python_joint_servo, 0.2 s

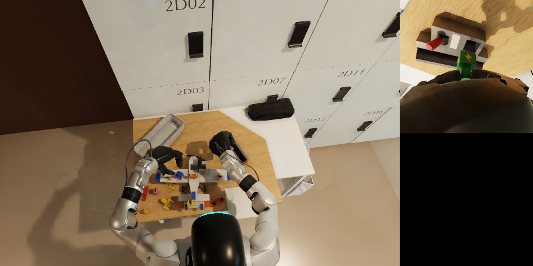R joints -52 -25 52 30 -80 11 16, 435 -97 118, 35 -38 -86, 71 71 -2, 13, tips -28 74 128, -26 93 124, -56 43 54. L joints -48 55 -46 16 -4 -7 -27, 327 111 151, -31 -40 -86, 77 -63 1, 24, tips 7 68 130, 3 97 131, 43 42 58. Camera -32 39 1115, 47 -3 -88, -7 -100 0
right.servo_j([-0.900, -0.429, 0.901, 0.524, -1.392, 0.194, 0.277])
right.gripper.move(0.013)
right.move_thumb(-0.028, 0.074, 0.128)
right.move_index(-0.026, 0.093, 0.124)
right.move_middle(-0.056, 0.043, 0.054)
left.servo_j([-0.829, 0.966, -0.797, 0.274, -0.076, -0.124, -0.479])
left.gripper.move(0.024)
left.move_thumb(0.007, 0.068, 0.130)
left.move_index(0.003, 0.097, 0.131)
left.move_middle(0.043, 0.042, 0.058)

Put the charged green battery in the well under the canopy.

right.servo_j([-0.805, -0.654, 0.866, 0.039, -1.344, 0.138, 0.444])
right.gripper.move(0.000)
left.gripper.move(0.030)
left.move_thumb(0.007, 0.069, 0.129)
left.move_index(0.003, 0.096, 0.131)
